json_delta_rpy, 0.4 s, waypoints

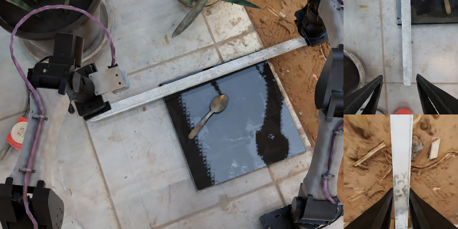R 422 -533 13, -4 -16 -99, -100 -2 5, 29. L 434 45 100, 2 -33 -94, -100 -1 -2, 65. Camera 94 -8 1103, 23 -9 -97, -35 -94 0

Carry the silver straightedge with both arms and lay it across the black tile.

{"right": {"position": {"x": 3.6, "y": 3.2, "z": -5.0}, "rotation": {"roll": 0.0, "pitch": -1.1, "yaw": 0.2}, "grip": 0.00}, "left": {"position": {"x": -8.1, "y": -3.9, "z": -28.3}, "rotation": {"roll": 0.0, "pitch": 2.1, "yaw": 0.1}, "grip": 0.74}}
